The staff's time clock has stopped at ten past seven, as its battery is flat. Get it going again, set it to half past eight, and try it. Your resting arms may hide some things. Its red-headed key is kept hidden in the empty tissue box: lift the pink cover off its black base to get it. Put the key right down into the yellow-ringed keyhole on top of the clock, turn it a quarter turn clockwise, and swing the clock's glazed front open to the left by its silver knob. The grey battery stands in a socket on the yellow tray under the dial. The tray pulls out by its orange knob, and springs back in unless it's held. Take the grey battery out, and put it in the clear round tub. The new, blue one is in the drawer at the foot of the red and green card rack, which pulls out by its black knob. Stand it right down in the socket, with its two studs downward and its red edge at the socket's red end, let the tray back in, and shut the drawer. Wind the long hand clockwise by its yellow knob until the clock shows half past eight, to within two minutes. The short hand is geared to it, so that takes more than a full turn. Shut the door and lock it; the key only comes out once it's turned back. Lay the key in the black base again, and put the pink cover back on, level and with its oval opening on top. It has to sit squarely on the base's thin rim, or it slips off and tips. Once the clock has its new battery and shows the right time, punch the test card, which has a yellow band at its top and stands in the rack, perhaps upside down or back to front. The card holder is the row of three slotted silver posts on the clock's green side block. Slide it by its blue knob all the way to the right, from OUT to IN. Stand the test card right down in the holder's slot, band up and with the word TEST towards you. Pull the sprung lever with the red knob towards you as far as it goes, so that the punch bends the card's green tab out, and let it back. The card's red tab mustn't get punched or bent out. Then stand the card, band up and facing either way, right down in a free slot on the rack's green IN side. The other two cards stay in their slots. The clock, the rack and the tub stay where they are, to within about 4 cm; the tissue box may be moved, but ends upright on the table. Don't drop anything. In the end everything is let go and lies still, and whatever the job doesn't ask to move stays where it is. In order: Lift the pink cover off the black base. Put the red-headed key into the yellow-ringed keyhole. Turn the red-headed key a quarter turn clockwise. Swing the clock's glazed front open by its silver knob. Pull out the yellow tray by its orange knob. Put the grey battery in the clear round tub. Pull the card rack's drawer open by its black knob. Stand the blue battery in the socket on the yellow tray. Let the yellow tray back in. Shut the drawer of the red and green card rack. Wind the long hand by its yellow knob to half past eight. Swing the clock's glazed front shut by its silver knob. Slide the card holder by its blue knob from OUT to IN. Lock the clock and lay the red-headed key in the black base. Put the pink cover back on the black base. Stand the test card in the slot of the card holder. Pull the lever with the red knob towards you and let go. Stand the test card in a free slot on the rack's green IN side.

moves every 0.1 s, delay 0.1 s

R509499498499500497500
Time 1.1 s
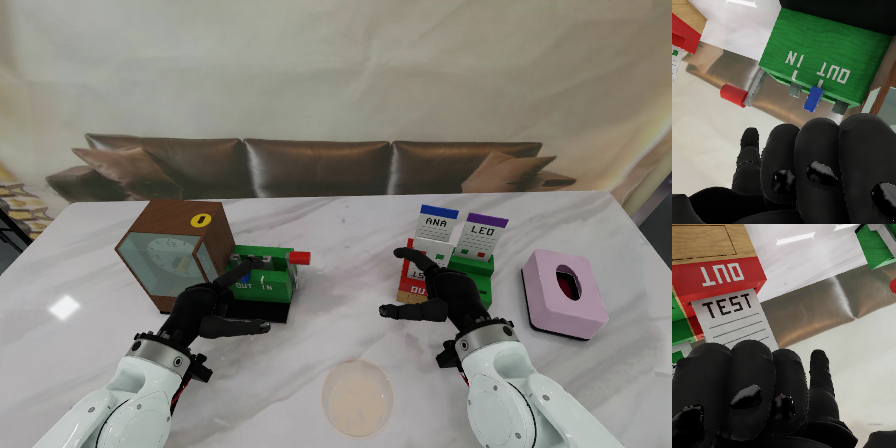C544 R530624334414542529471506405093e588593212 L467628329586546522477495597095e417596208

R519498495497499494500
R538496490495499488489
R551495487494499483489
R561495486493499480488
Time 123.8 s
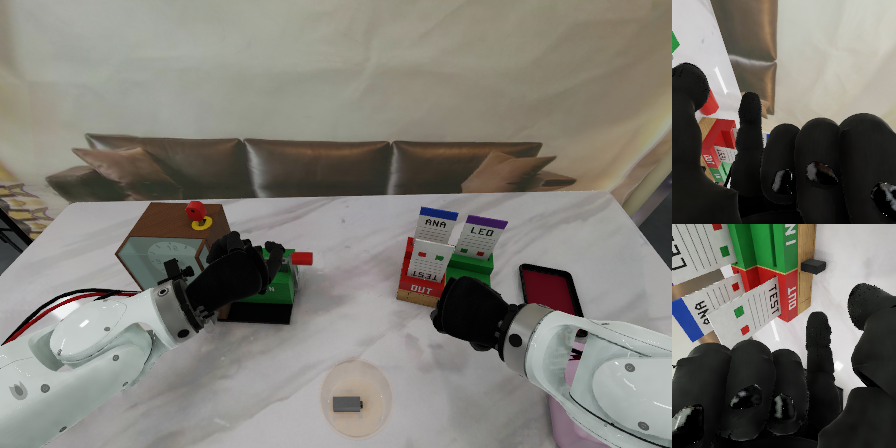C544 R552623318518598512554500416021e618529250 L467604344500560580587461529035e392569237

L452462516497522525500
L440482515496519525500
L441491514496518523500
L453497511498510514500
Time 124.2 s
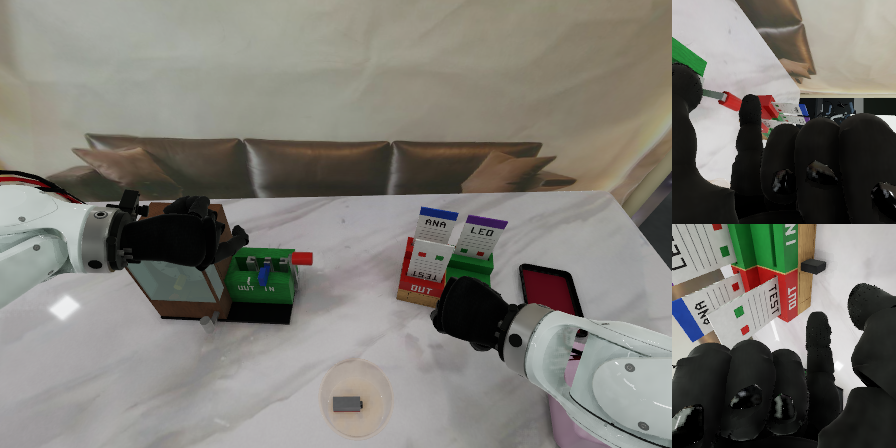C544 R552623318518598512554500416021e618529250 L449598346505567574600495497038e387556244

L467496510500502505500
L483500504
L491499503
L496498502
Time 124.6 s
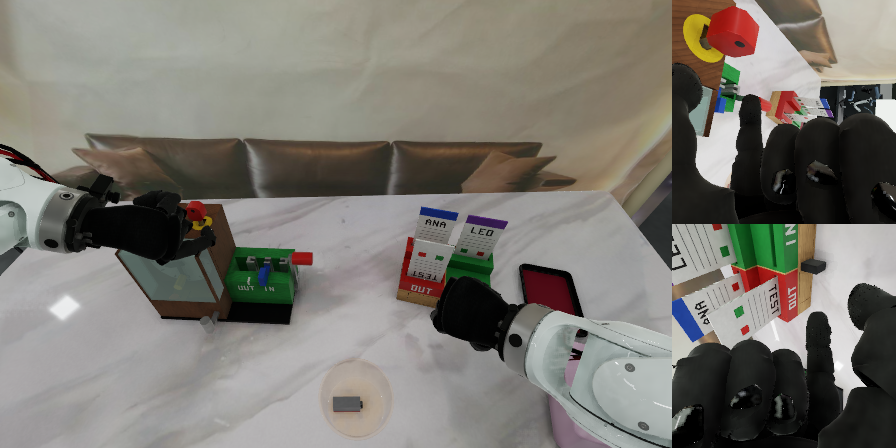C544 R552623318518598512554500416021e618529250 L441597348504568573600500495038e388553247

L496498502
L496498502
L497498502
L497499501
L498499501
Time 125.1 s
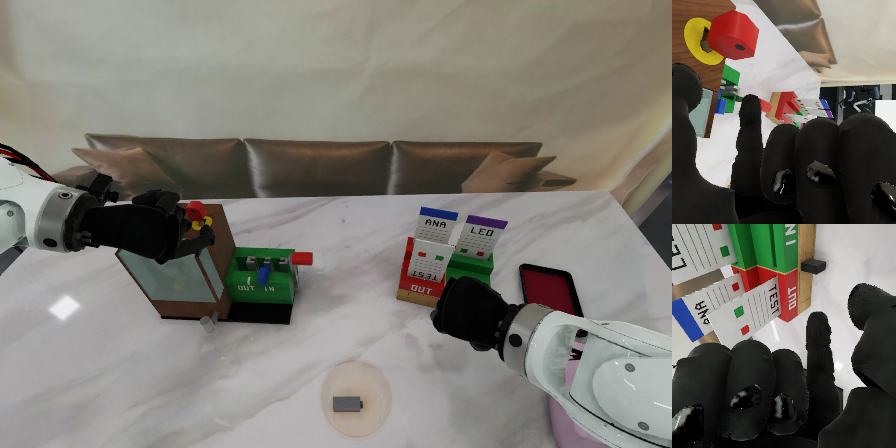C544 R552623318518598512554500416021e618529250 L441597348504568574600500495038e388553247

hold
hold
hold
L500500508501501500500
L500501515501502500500
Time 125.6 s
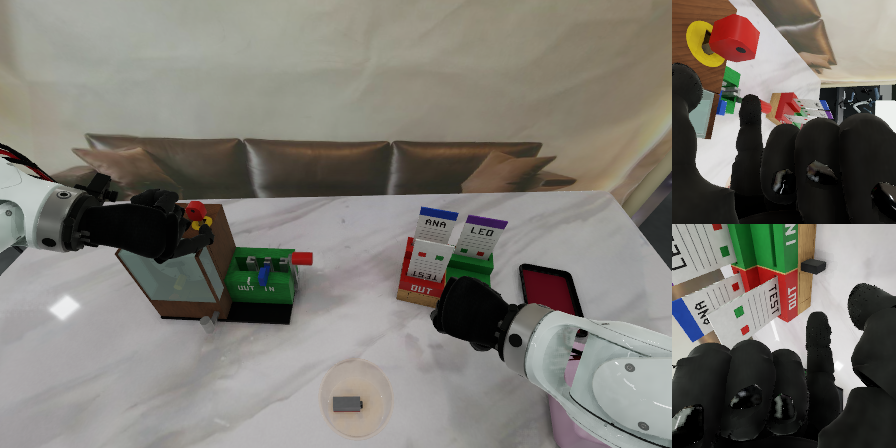C544 R552623318518598512554500416021e618529250 L440597349503567574600500496038e388553248

L503501512
L504501510500502499500
L503501510
L503501510
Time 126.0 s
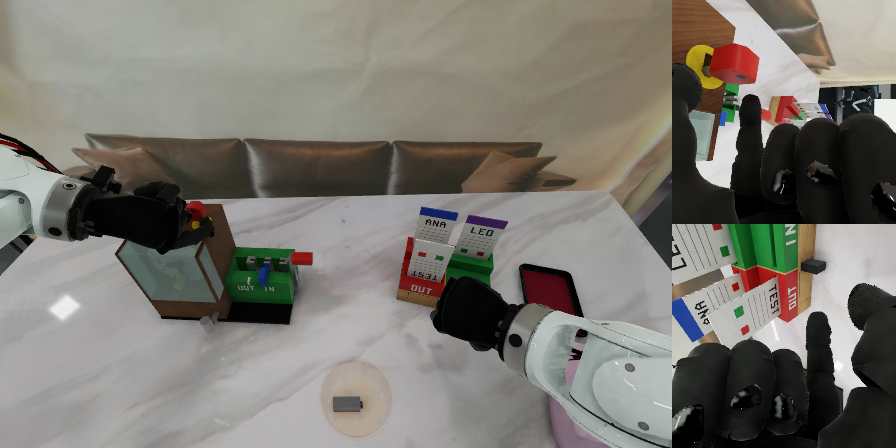C544 R552623318518598512554500416021e618529250 L440597354505567574600499494038e391554252

L504500507
L504501506
L504501506
L504501506e505494509
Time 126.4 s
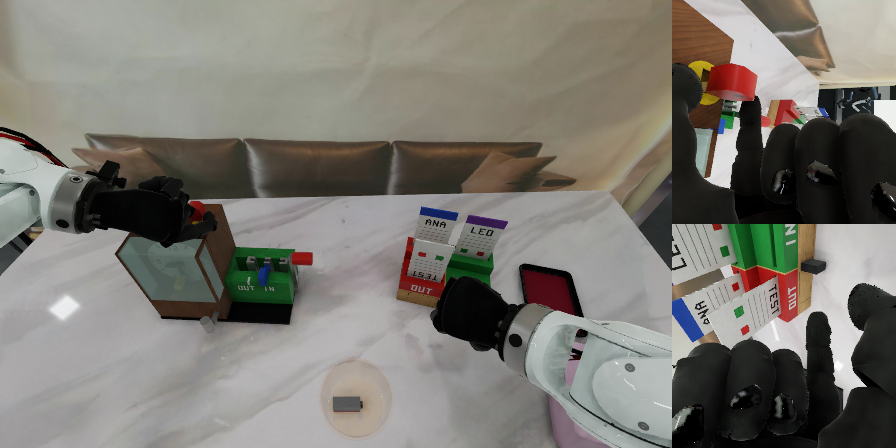C544 R552623318518598512554500416021e618529250 L440597357505567574600499494038e394554255

L504501506e505493508
L502500504500501500475
L503499501500501500475
L503500500500501500489
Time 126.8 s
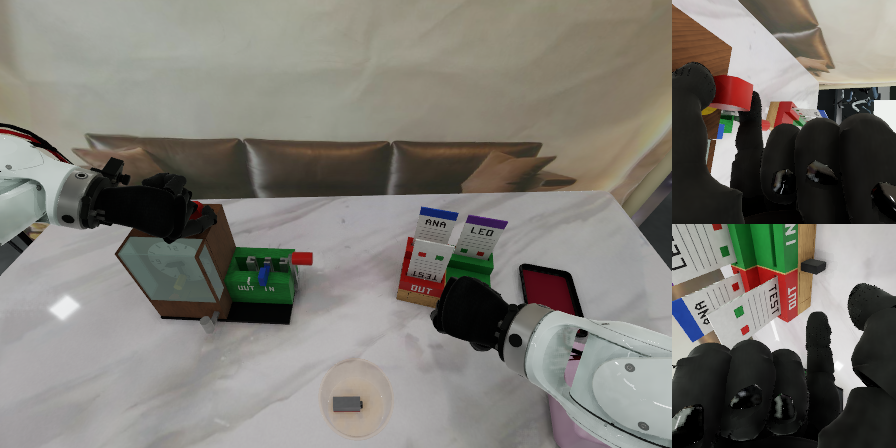C544 R552623318518598512554500416021e618529250 L440597359506567574600499493023e395552258

L502501500500501500495
L502501499500501500495
L503501499500500500495
L502501499500500500505
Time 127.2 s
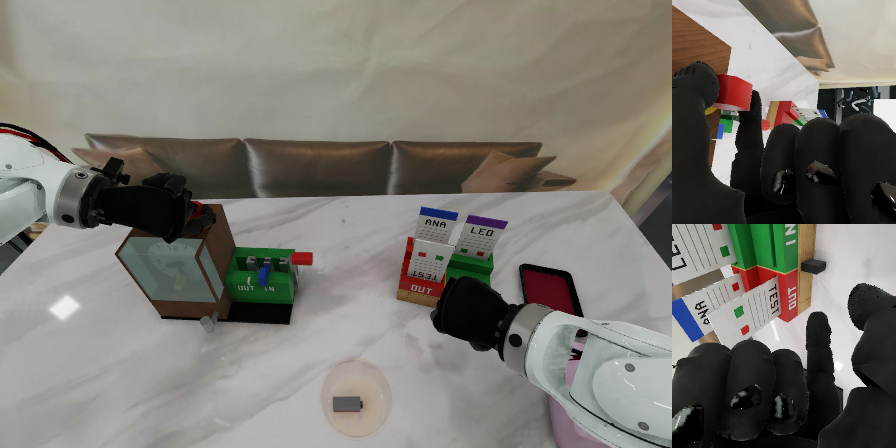C544 R552623318518598512554500416021e618529250 L440597359506567574600499493023e395552258

L501502499
L501502499
L500502500
hold
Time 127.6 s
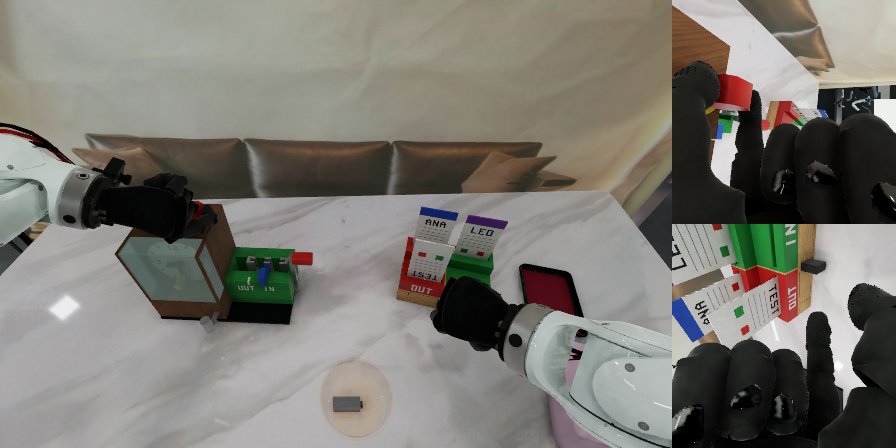C544 R552623318518598512554500416021e618529250 L441597359506566575600499493023e395552258

hold
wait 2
L500501500500495500500
L500501500500489500500
L499501497500482500500
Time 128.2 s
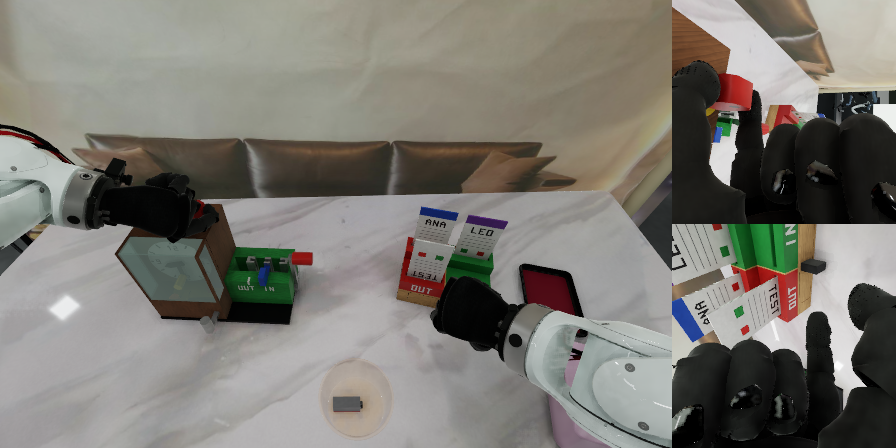C544 R552623318518598512554500416021e618529250 L441597360502566575600499498023e394553256

L499501496500477500500
L499501495500475500500
L500501495499474500500
L500501495499475500500
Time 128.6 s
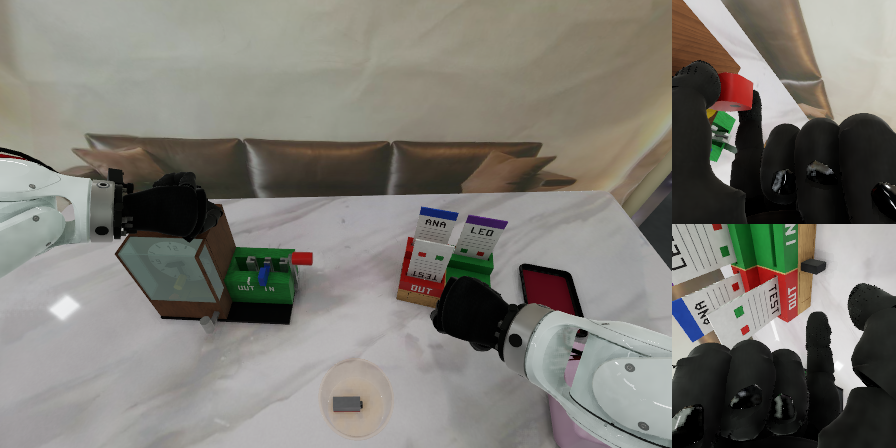C544 R552623318518598512554500416021e618529250 L441597360476566571594499533022e389554248

L501501495500475500500
L501501496500475500500
L502501497500475500500
L502501497499475500500
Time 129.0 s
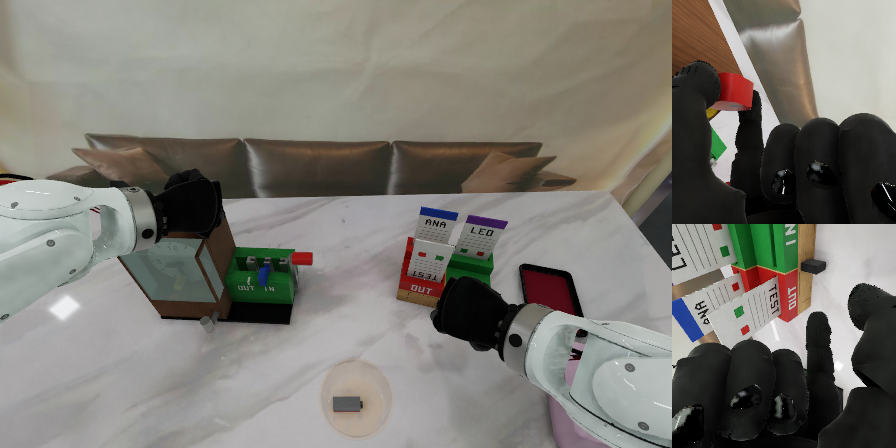C544 R552623318518598512554500416021e618529250 L440597359449566555572498569022e390560246

L502501497499474500500
L502501498500474500500
L502501499500474500500
L502501499499475500500
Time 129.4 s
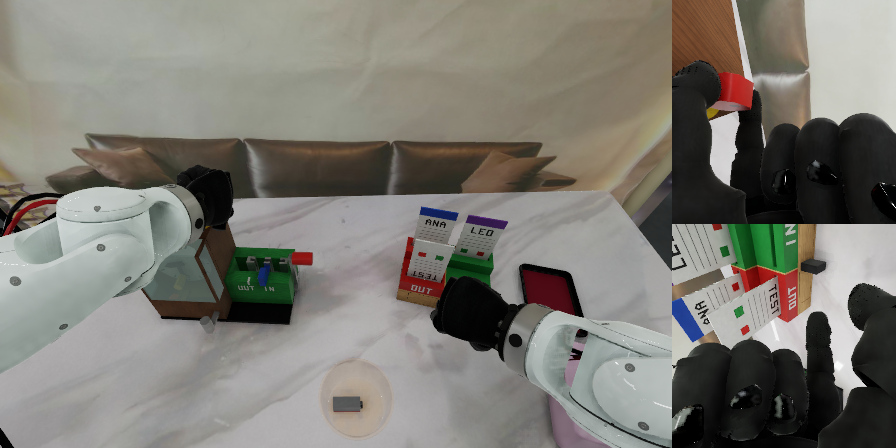C544 R552623318518598512554500416021e618529250 L440597359432566532541498591022e399568251

L502501499499474499500
L502501500500474499500
L503501500500474500500
L503501500499480500500
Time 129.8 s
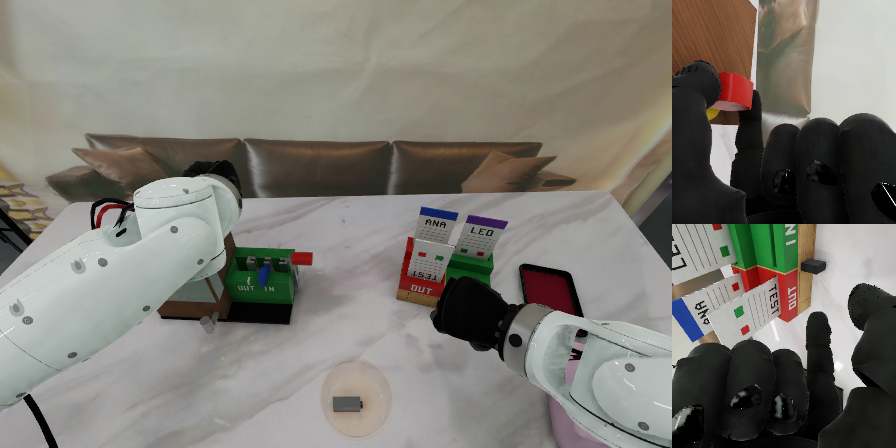C544 R552623318518598512554500416021e618529250 L440597358425566508508498600022e411573257

L503501501499485499500
L502501501500497499500
L501501501500508500500
L498500500500507500500
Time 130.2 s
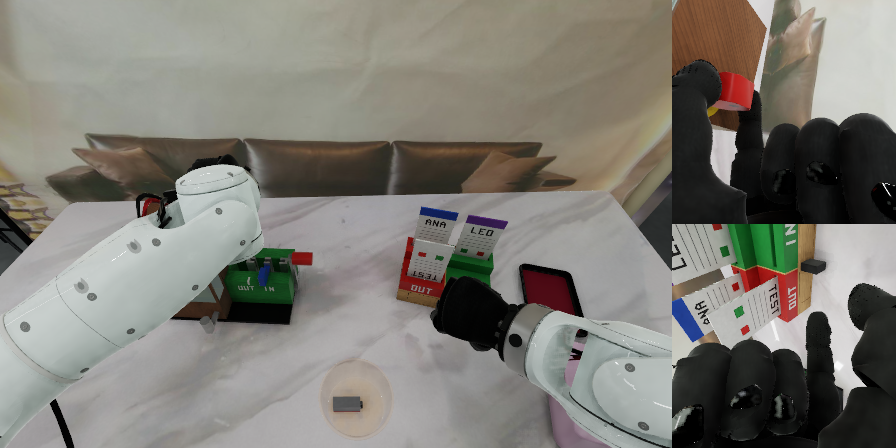C544 R552623318518598512554500416021e618529250 L441598359425566497495499600022e420574261

L498500499
hold
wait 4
L499495500
L499490500
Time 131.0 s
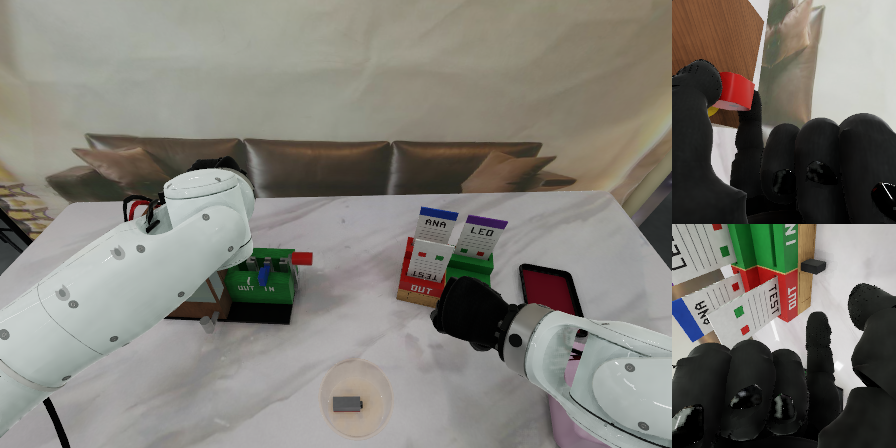C544 R552623318518598512554500416021e618529250 L441598359425566500499499600022e417574260

L499484500
L499481501
L499481501
L500481501
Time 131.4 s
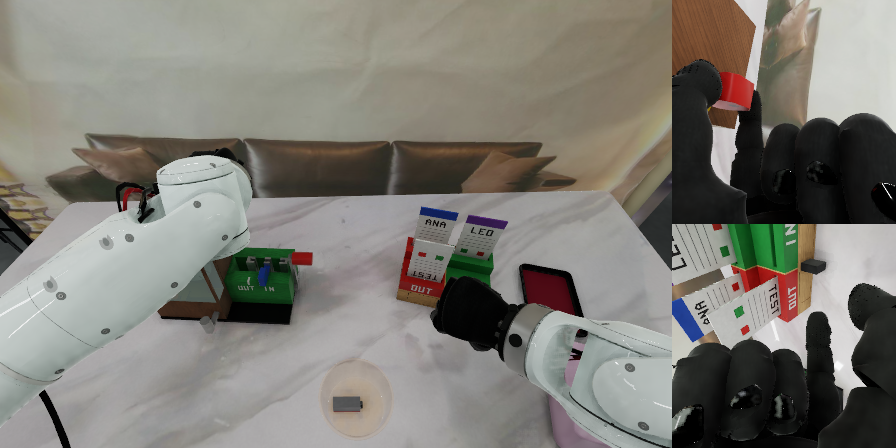C544 R552623318518598512554500416021e618529250 L441593358425566500499499600022e417573260

L500487501
L500493502
L500497501
L500497501
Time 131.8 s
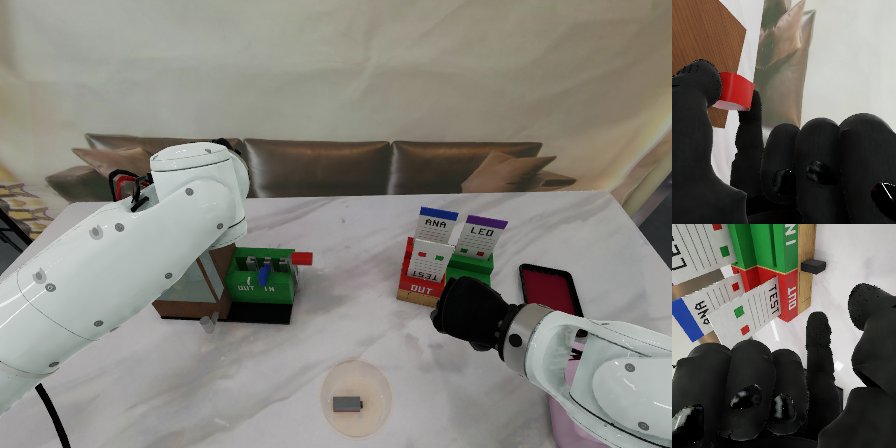C544 R552623318518598512554500416021e618529250 L440589358425566500499499600022e416572261

L500497501
L500497501
L500498501
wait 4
R497498500498502505500 L497499495497502495500
R493497499496504511500 L493498490494503489500
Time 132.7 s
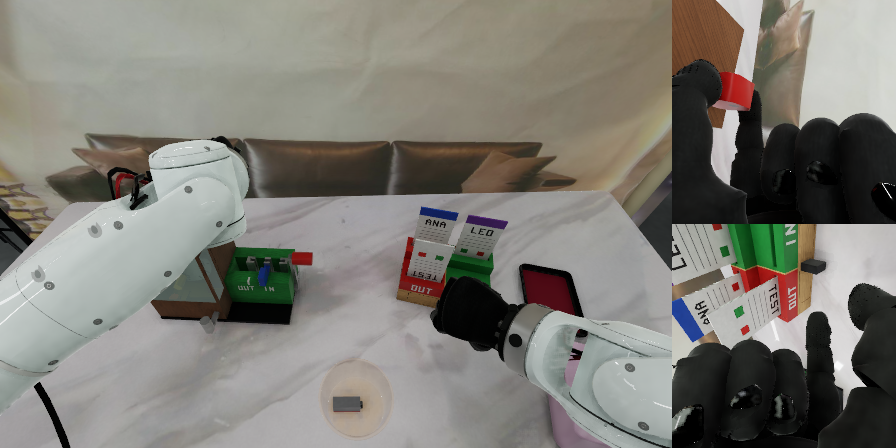C544 R552623318515598510553501415021e619529249 L441589358427569500501501600022e414572260

R488494498493507520500 L485494481490504481500
R485492497491509526500 L481493474486506474500
R484490498491511530500 L479491469485505470500
R482491498490512531500 L479492467485504469500
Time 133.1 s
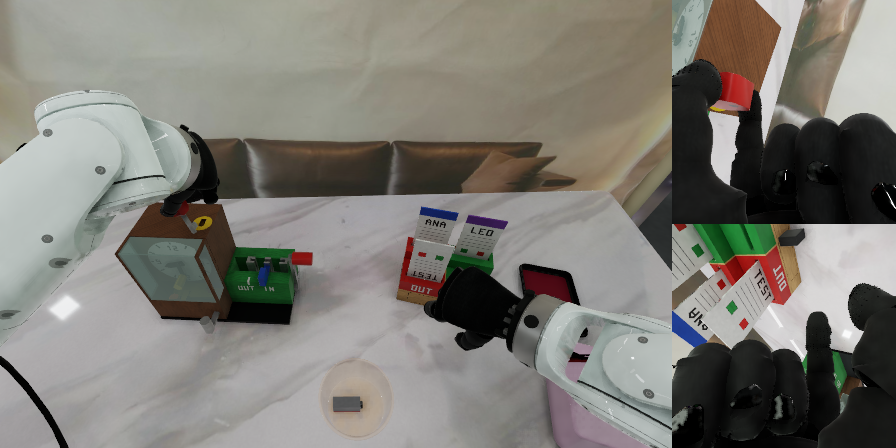C544 R546620316485599500543506410021e620531246 L438587349451587492511516598022e407572255

R482492497489512531500 L484495465485502468500
R482491496489512532500 L487498464484500468500
R482492496489512532500 L495502464484499468500
R482493496489512532500 L499505465484498468500
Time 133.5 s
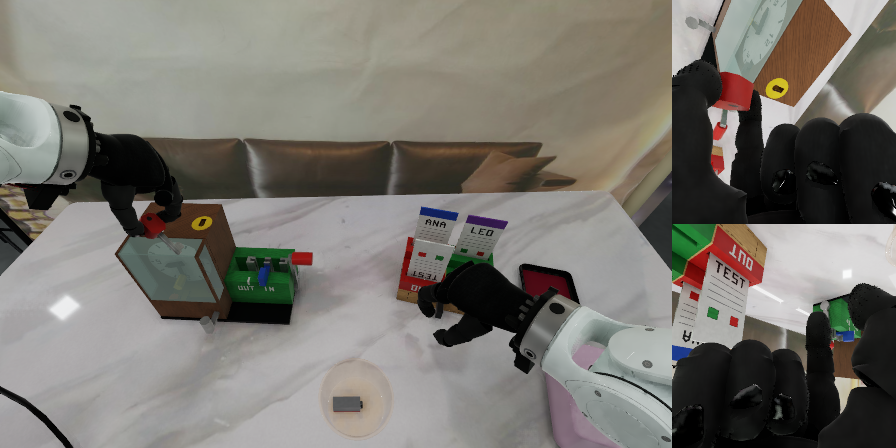C544 R537615315436576491521506402021e621536243 L435584333502595470529529591021e398571245

R480493495489511531500 L509509468484496467500
R479494494489511531500 L515512471484494467500e501517475
R478493494488511532500 L523515475483493467500e508523476
R478494494488511532500 L529516478483492466500
